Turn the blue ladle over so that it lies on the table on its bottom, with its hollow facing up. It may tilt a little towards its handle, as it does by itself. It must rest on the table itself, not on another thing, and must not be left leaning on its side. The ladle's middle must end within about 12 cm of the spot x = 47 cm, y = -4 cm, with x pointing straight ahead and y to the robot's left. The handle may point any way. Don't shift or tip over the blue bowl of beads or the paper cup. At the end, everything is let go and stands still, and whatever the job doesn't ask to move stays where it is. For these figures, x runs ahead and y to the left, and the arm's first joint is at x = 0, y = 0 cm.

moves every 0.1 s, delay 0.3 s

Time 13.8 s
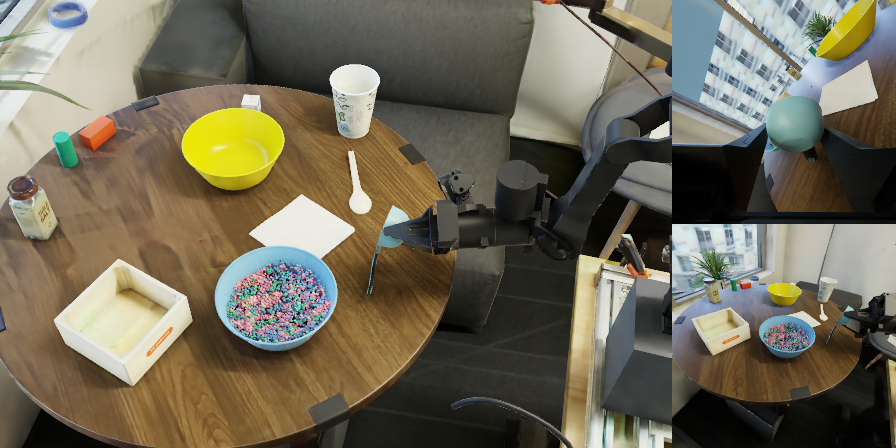C548 R517702425400506501505572569055

R500498499542498500490
R500499499542498500490
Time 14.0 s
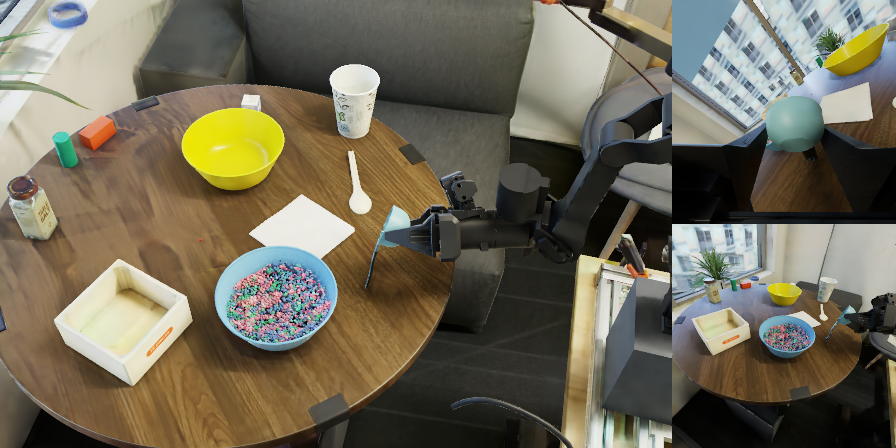C548 R517702425400507501505554584055

R500499500525499500490
R500499500508500500490
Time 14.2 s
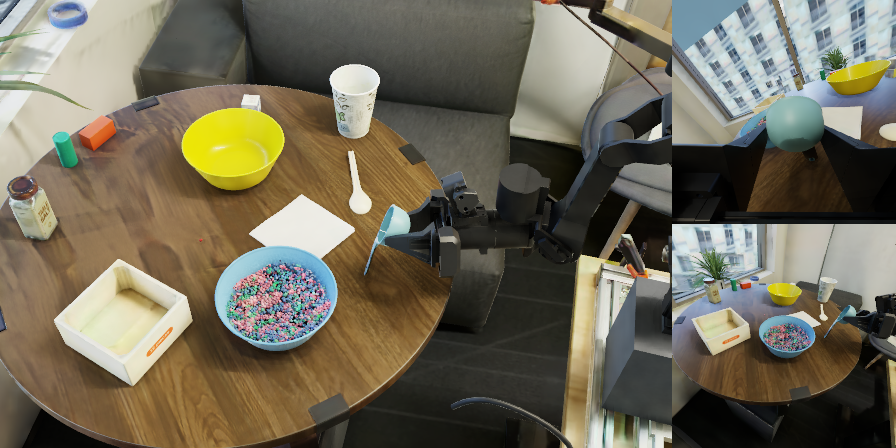C548 R517702425400506501502521598055

hold
hold
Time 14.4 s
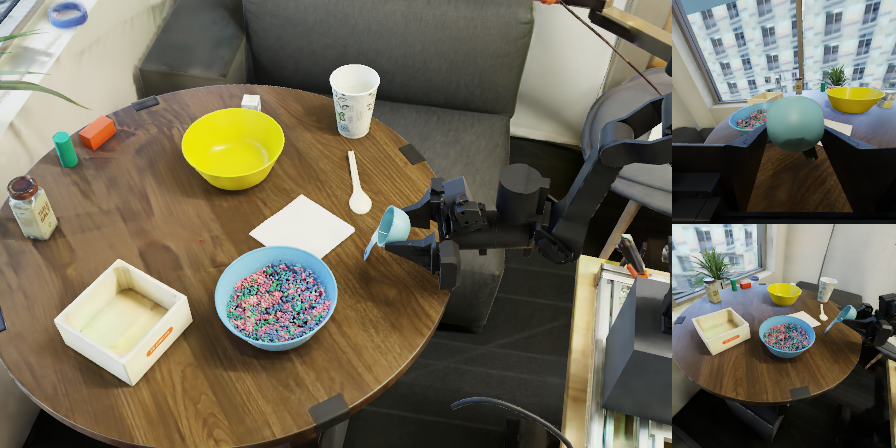C548 R517702425400506501501505600055

hold
hold
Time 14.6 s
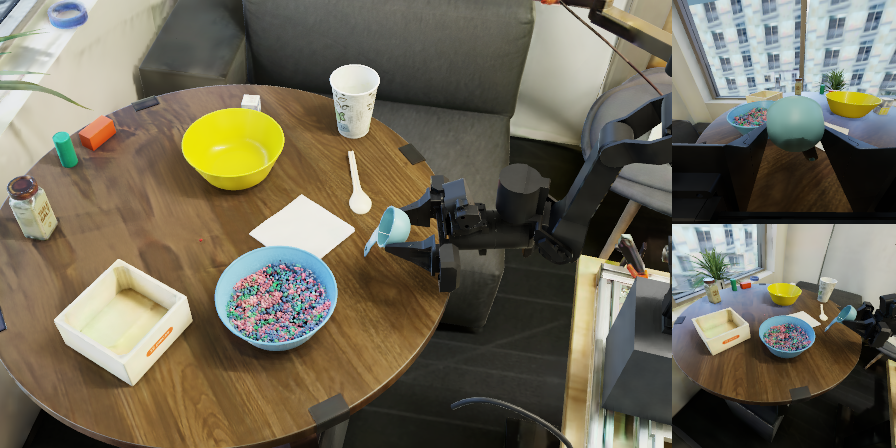C548 R517703425400507501502507600055

hold
hold
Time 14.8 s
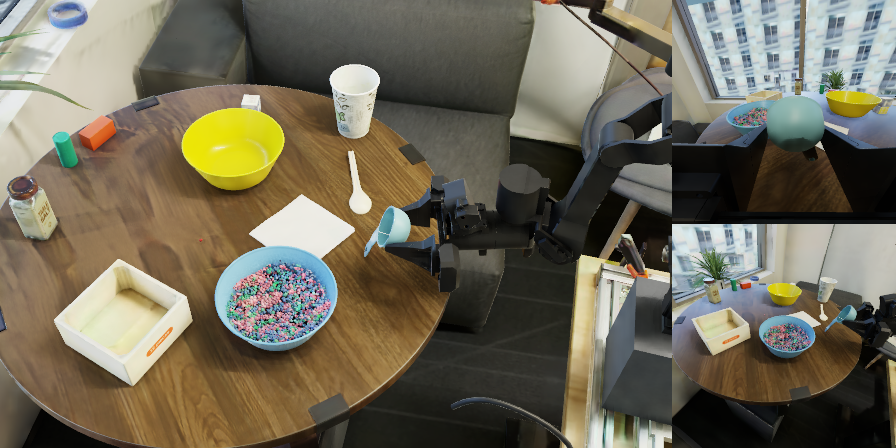C548 R517702425400506501502507600055

hold
R499505500500499500506
R500511500
R500513500
R505510500
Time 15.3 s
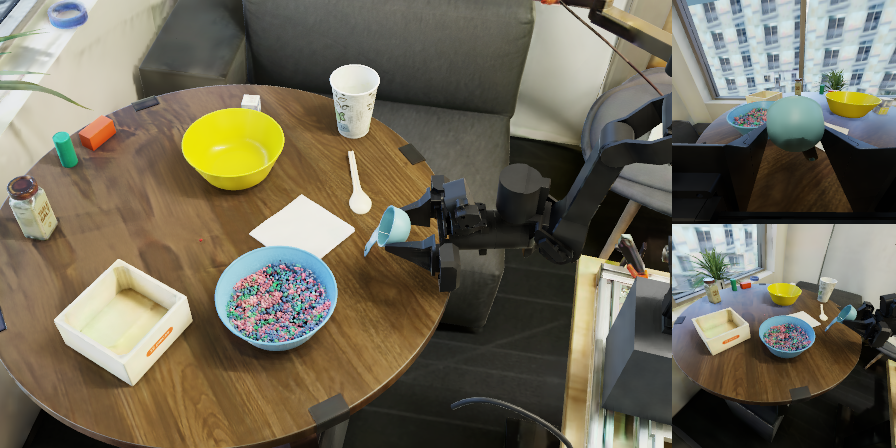C548 R517703425400506501501507600055

R511507501500501498500
R514506500500500498506
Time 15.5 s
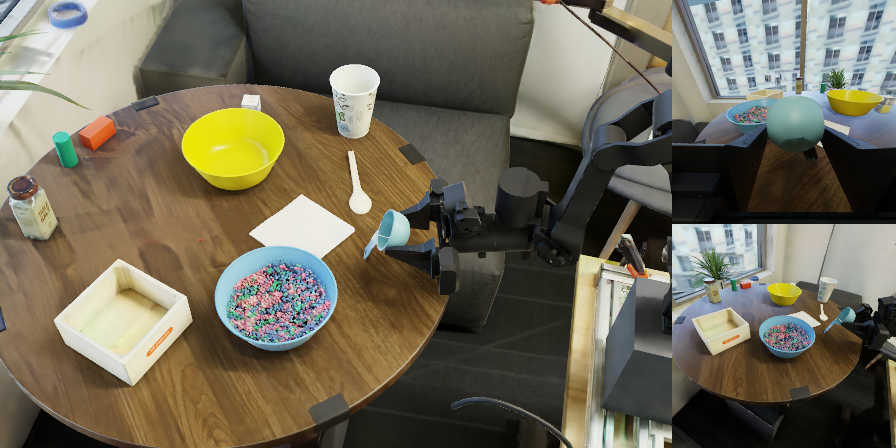C548 R517706425400506500501507600055

R513505500
R512507500500500497500
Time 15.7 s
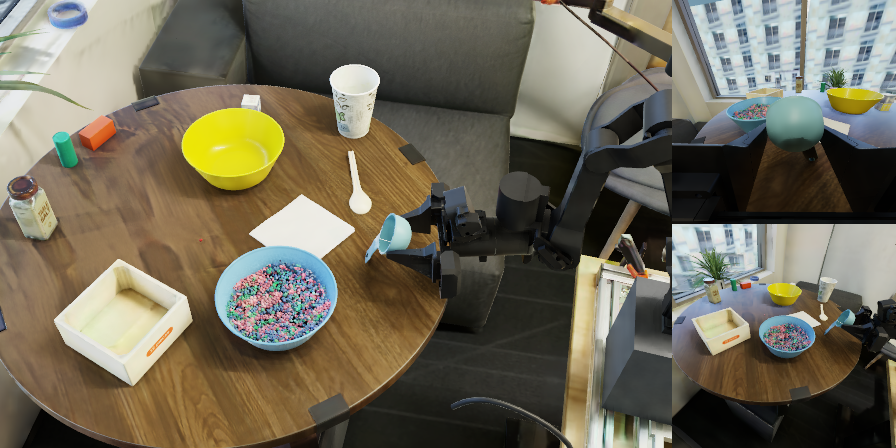C548 R519706425400507501501507600055

R512509499500500496500
R513510499500500497500
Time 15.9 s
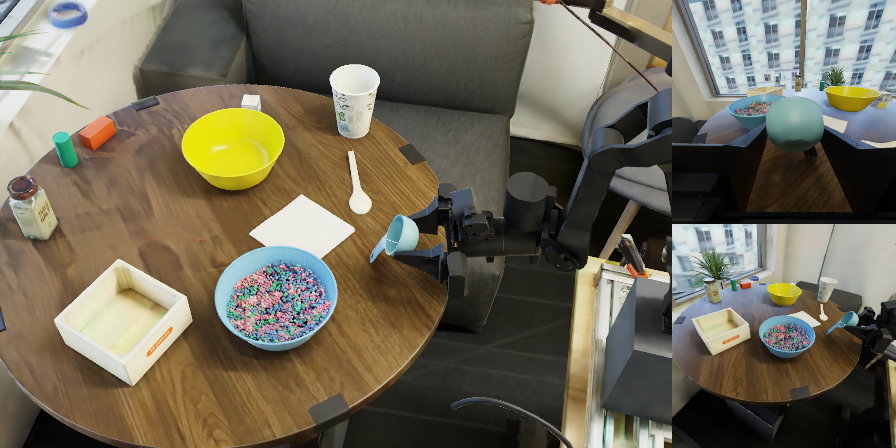C548 R522707425400507500501506600056

R512510500500500497500
R509512500499500496500
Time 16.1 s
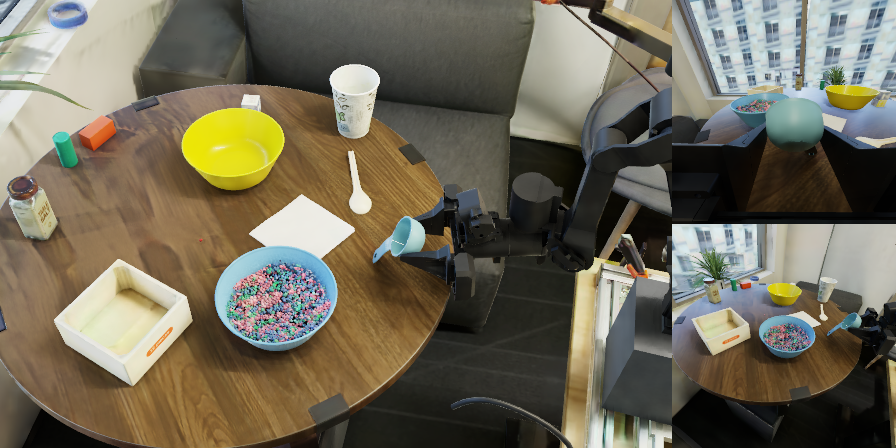C548 R524708424400509500501506600056

R508515500499500495500
R507516500499500494500
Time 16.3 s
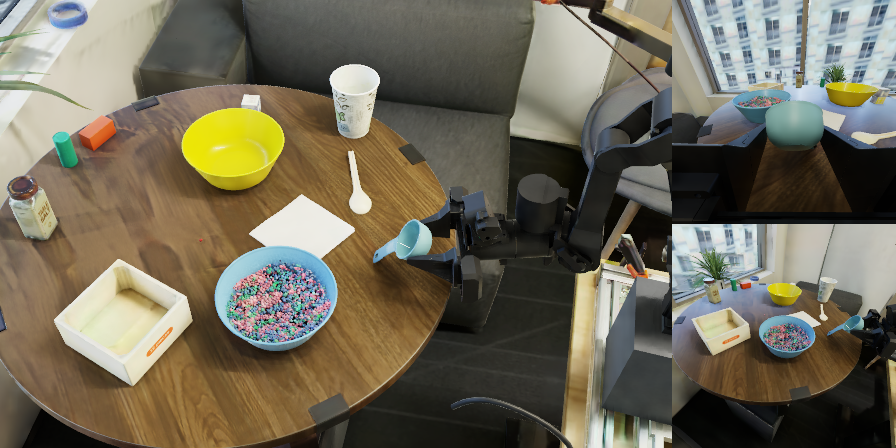C548 R527710424401511500501506600056

R506515499500500495500
R504514500500500496500
